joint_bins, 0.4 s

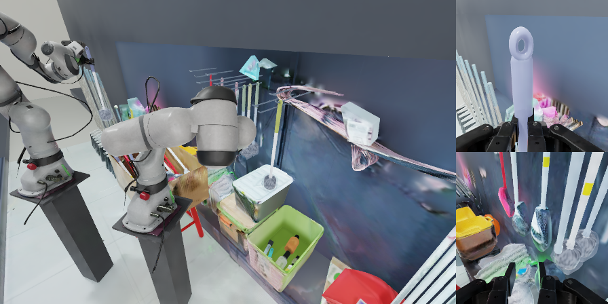R joints 66 -68 -113 -149 1 189 -96, 510 -496 845, 79 33 -51, 39 -92 2, 32. L joints -12 -17 29 -144 -13 203 18, 591 544 1245, 90 31 -30, 32 -95 0, 12. Camera -527 -805 1408, 82 28 -50, 32 -95 0

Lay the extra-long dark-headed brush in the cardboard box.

149 124 126 153 131 123 131 95 128 128 128 128 128 128 128 1
